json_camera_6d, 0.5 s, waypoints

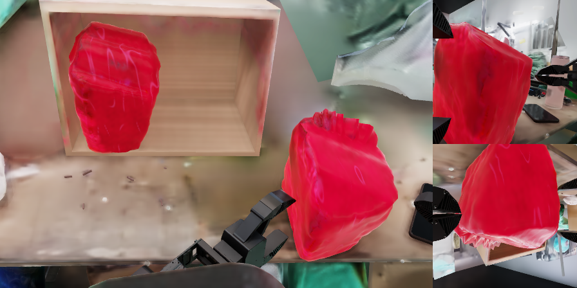R 361 101 875, -77 -45 45, 4 -73 -68, 0. L 128 114 857, 73 -45 52, -3 74 68, 94. Camera 857, 5 -64 -77
{"right": {"position": [0.361, 0.101, 0.875], "rotation": [-0.633, 0.510, -0.582, 0.035, -0.732, -0.680], "gripper": 0.000}, "left": {"position": [0.128, 0.114, 0.857], "rotation": [0.687, 0.509, -0.519, -0.034, 0.736, 0.677], "gripper": 0.094}}

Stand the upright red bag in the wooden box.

{"right": {"position": [0.348, 0.086, 0.893], "rotation": [-0.637, 0.509, -0.579, 0.032, -0.733, -0.680], "gripper": 0.000}, "left": {"position": [0.133, 0.092, 0.878], "rotation": [0.689, 0.509, -0.516, -0.033, 0.733, 0.680], "gripper": 0.094}}
